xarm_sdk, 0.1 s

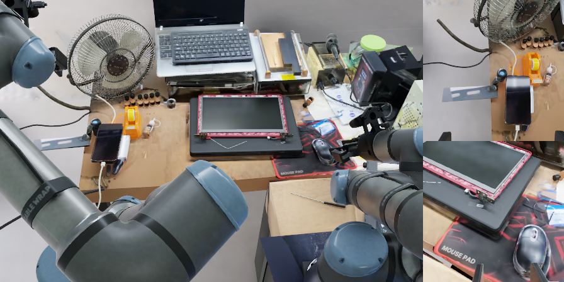R 332 -374 148, 60 32 -73, 49 -87 2, 45. L 374 367 413, 46 -1 -89, -1 -100 1, 88. Camera -391 25 1032, 66 -4 -75, -6 -100 0
right.set_servo_cartesian([332.4, -374.3, 147.5, 178.5, -43.2, 30.3])
right.set_gripper_position(441)
left.set_servo_cartesian([374.1, 366.5, 412.9, 179.1, -27.7, 0.0])
left.set_gripper_position(849)

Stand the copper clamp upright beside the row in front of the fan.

right.set_servo_cartesian([342.4, -374.0, 159.8, 178.7, -44.1, 25.6])
right.set_gripper_position(435)
left.set_gripper_position(850)
